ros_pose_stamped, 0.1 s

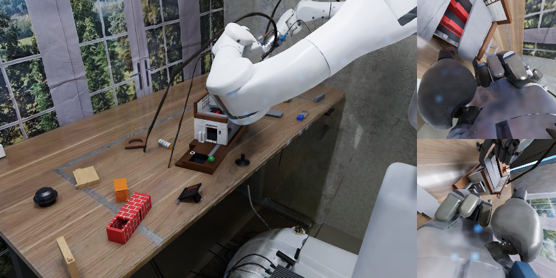R 530 -178 207, -28 95 -17, -35 6 93, 67, tips -78 -122 231, -77 -202 231, -38 -144 129, -10 -143 128, 2 -156 117. L 448 -42 121, 50 15 -85, 24 -97 -2, 43, tips -67 138 224, -67 193 224, -30 148 125, -9 148 127, 6 160 114. Camera -58 863 550, 51 -71 -48, -81 -58 0
right_pose: {position: {x: 0.5301, y: -0.1781, z: 0.2070}, orientation: {x: -0.232, y: 0.728, z: 0.645, w: 0.013}}
right_gripper: {position: 0.0671}
right_thumb: {thumb_x: -0.0784, thumb_y: -0.1216, thumb_z: 0.2307}
right_index: {index_x: -0.0775, index_y: -0.2024, index_z: 0.2311}
right_middle: {middle_x: -0.0383, middle_y: -0.1437, middle_z: 0.1287}
right_ring: {ring_x: -0.0105, ring_y: -0.1432, ring_z: 0.1284}
right_little: {little_x: 0.0017, little_y: -0.1560, little_z: 0.1170}
left_pose: {position: {x: 0.4482, y: -0.0418, z: 0.1205}, orientation: {x: -0.955, y: -0.115, z: -0.269, w: 0.044}}
left_gripper: {position: 0.0433}
left_thumb: {thumb_x: -0.0674, thumb_y: 0.1376, thumb_z: 0.2238}
left_index: {index_x: -0.0674, index_y: 0.1929, index_z: 0.2244}
left_middle: {middle_x: -0.0303, middle_y: 0.1484, middle_z: 0.1245}
left_ring: {ring_x: -0.0090, ring_y: 0.1482, ring_z: 0.1270}
left_little: {little_x: 0.0064, little_y: 0.1599, little_z: 0.1137}

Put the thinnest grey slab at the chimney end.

right_pose: {position: {x: 0.5239, y: -0.1784, z: 0.1959}, orientation: {x: -0.230, y: 0.728, z: 0.646, w: 0.012}}
right_gripper: {position: 0.0698}
right_thumb: {thumb_x: -0.0782, thumb_y: -0.1222, thumb_z: 0.2308}
right_index: {index_x: -0.0772, index_y: -0.2018, index_z: 0.2311}
right_middle: {middle_x: -0.0383, middle_y: -0.1437, middle_z: 0.1286}
left_pose: {position: {x: 0.4483, y: -0.0420, z: 0.1205}, orientation: {x: -0.955, y: -0.115, z: -0.269, w: 0.044}}
left_gripper: {position: 0.0292}
left_index: {index_x: -0.0673, index_y: 0.1929, index_z: 0.2244}
